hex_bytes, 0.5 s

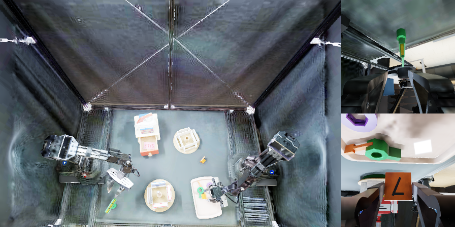R 225 1173 67, -74 64 -19, 24 0 -97, 37. L -282 1106 75, -39 67 -63, 83 -4 -55, 33. Camera 1256, 2 90 44, 100 -2 0

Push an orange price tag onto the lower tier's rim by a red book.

72967AAE689880086EFFF84E7384F6837A9092F71F
